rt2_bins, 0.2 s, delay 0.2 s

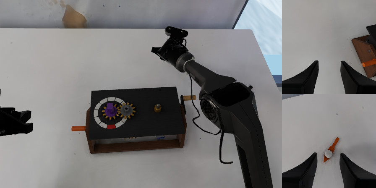R 572 -154 51, 59 -23 -77, -36 -93 0, 39. L 241 310 197, 64 -15 -75, -22 -98 1, 39. Camera 2 4 683, 52 -3 -85, -2 -100 2

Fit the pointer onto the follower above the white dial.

0 132 127 116 127 128 128 153 128 128 128 129 128 128 152
